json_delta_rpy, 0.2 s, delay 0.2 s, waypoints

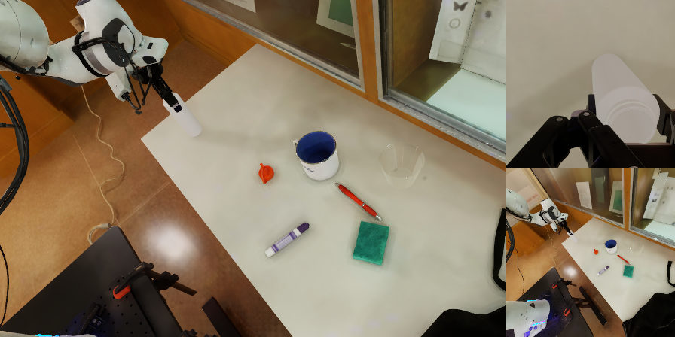R 559 415 141, 1 0 -100, 19 98 0, 54. Camera 411 -416 730, 18 60 -78, 69 -64 -34

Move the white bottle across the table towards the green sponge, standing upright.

{"arm": {"position": {"x": -17.2, "y": -106.8, "z": 30.0}, "rotation": {"roll": -0.1, "pitch": 1.0, "yaw": 0.0}, "grip": 0.16}}
